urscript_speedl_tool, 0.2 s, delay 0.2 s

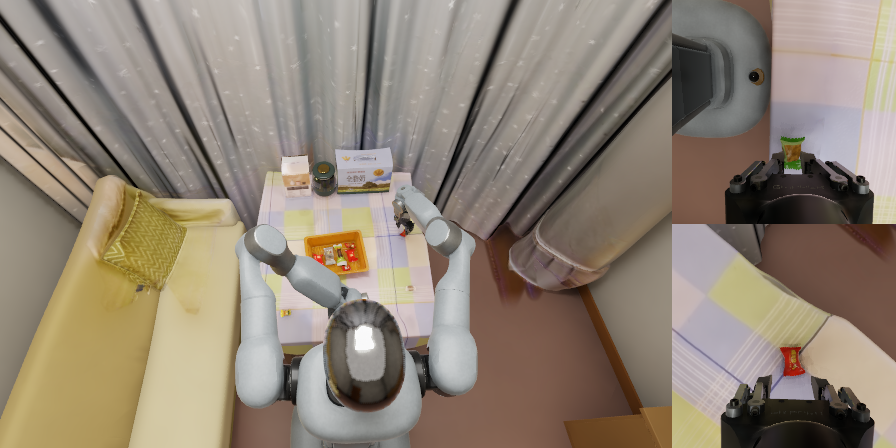R 288 1358 811, 11 99 9, 64 0 -77, 47. L 80 1358 373, 15 99 2, -9 0 100, 20. Camera 1415, -1 85 53, 100 1 0

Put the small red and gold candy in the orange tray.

speedl(in_tool([-0.002, -0.003, 0.000, 0.00, 0.00, 0.00]), a=5) # right
rq_move(138) # right
speedl(in_tool([-0.003, 0.002, -0.001, 0.00, 0.00, 0.00]), a=5) # left
rq_move(248) # left
